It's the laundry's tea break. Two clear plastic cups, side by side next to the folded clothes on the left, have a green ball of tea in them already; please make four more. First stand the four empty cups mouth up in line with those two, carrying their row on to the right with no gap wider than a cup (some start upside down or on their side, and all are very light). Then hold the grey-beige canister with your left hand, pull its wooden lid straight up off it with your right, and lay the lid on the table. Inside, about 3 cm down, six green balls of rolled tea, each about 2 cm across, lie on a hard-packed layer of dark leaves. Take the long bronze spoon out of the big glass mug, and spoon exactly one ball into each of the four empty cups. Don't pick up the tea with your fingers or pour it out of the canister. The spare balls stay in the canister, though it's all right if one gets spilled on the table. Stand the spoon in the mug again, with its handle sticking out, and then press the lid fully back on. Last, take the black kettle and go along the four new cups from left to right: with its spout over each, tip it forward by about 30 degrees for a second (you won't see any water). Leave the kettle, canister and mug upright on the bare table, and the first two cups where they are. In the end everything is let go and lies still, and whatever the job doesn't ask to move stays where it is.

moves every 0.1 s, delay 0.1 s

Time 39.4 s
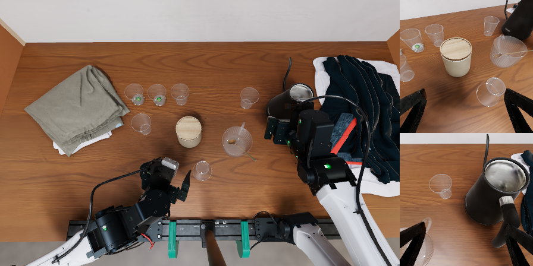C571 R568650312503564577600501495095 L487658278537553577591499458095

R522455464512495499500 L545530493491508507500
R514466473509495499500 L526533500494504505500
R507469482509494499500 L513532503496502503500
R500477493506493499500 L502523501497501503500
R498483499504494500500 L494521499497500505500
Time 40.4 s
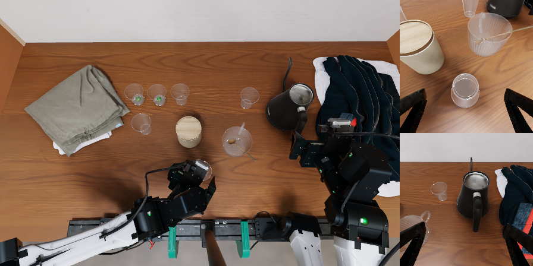C571 R576637298502552585600501497095 L503668277539562568587499450095

R500486502503499500500 L493514498499500504500
R500487502 L494513499499500504500
R500486502503499500500 L494513499499500504500
R500487502503499500500 L494513499499500504500
R500486502 L494512499499500504500
R500486502503499500500 L494513499499500504500
R500486502503499500500 L494510499499500503500
R500486502503499500500 L495509499
R500486502503499500500 L495508499
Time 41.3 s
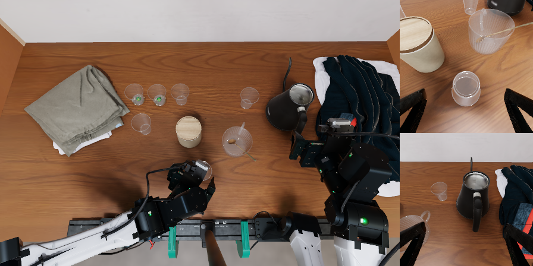C571 R576636298502552585600501497095 L502669277539563567587500450095

R500490502 L495508499
R500496502 L495508499
L495508499
L495508499
L497506500
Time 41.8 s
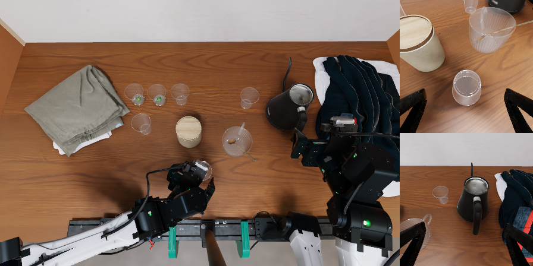C571 R576634298501550587600501498095 L502670277538564567587501450095

L499503500
hold
hold
hold
hold
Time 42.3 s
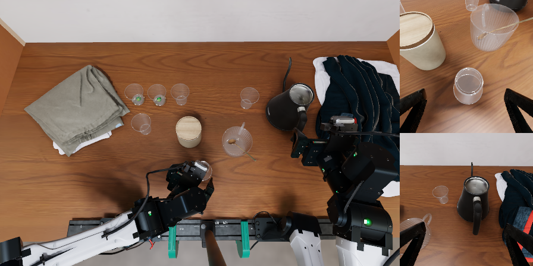C571 R576634298501550586600501498095 L501671277537564567587502450095

hold
L501506502
L503510504
L505519508
L507526511
L506529510499501503500
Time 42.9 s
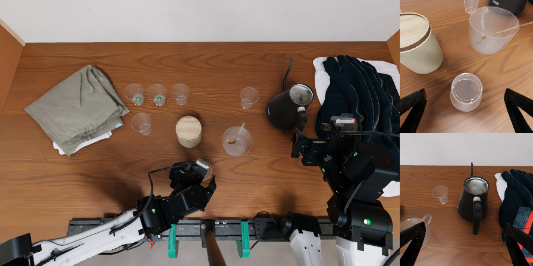C571 R576634298501550586600501498095 L504674280539562568587500451095

L504528508498501504500
L504520506
L503517505
L501511502
L499506500
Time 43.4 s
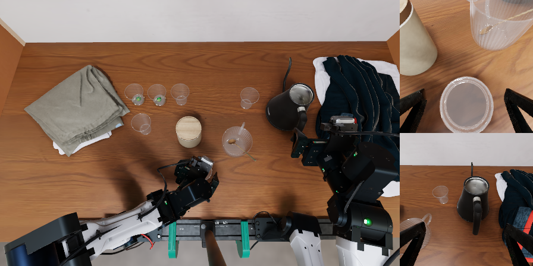C571 R576634298501550586600501498095 L506683283537564567587502451095

L500502499500501500495
L500501500500501500495
L500501500500500500494
L500501500500500500494
L500501500500500500494
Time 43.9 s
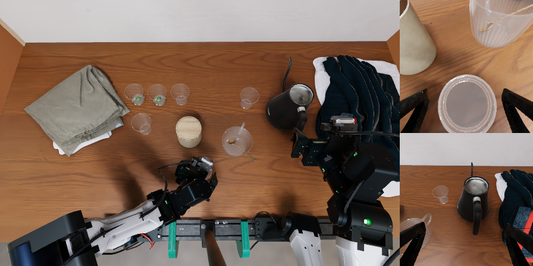C571 R576634298501550586600501498095 L506684283537564567587502450088

L499501500500500500494
L499501500500500501494
L500500500500500501494
L500500500500500500494
L500500500500500500494
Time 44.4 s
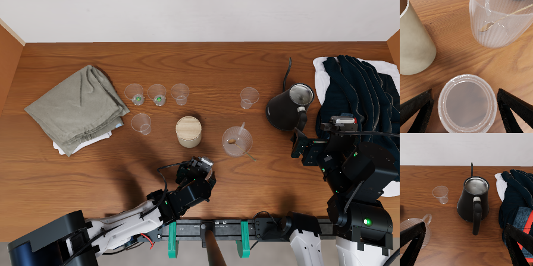C571 R576634298501550586600501498095 L506684283538564567586502450076

L500500500500500500494
L500500500500500500494
L500500500500500500494
L500500500500500500494
L500500500500500500494
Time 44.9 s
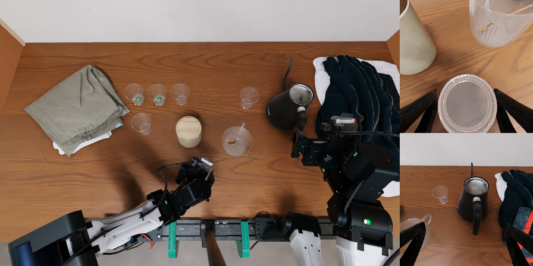C571 R576634298501550586600501498095 L506684283538564567586502450065

L500500500500500500494
L500500500500500500494
L500500500500500500494
L500500500500500500494
L500500500500500500494
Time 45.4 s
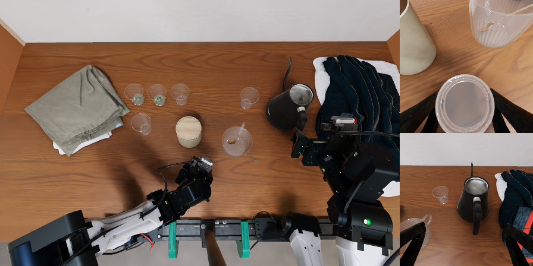C571 R576634298501550586600501498095 L506684283538564567586502450055

L500500500500500500494
L500500500500500500495
L500500500500500500507
hold
hold
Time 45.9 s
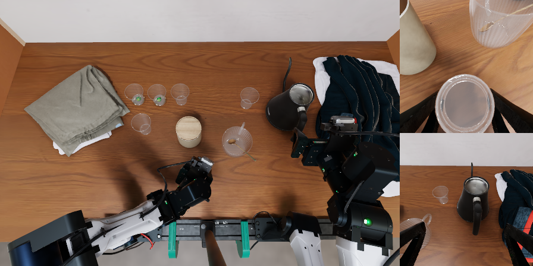C571 R576634298501550586600501498095 L506684283538564567586502450054

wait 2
L503488502500500499500
L507476503501500497500
L509459503496497492500
L513444504491494485500
L518447504482488475500
